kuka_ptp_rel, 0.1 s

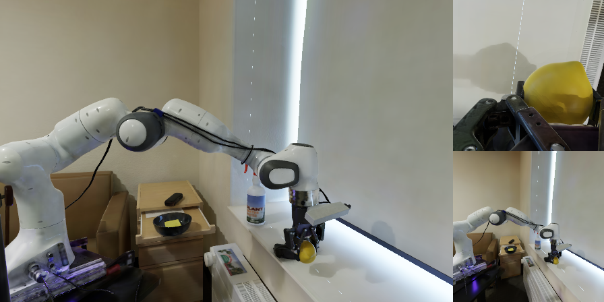R joints -62 61 0 -59 0 124 -114, 369 -711 67, 3 -8 -100, -76 64 -7, 62. Camera -380 -805 479, 89 44 -13, 45 -89 1

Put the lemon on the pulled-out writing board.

PTP_REL {A1 -0.01, A2 0.05, A3 0.01, A4 0.19, A5 0.01, A6 -0.33, A7 0.00}
GRIP(22.4)
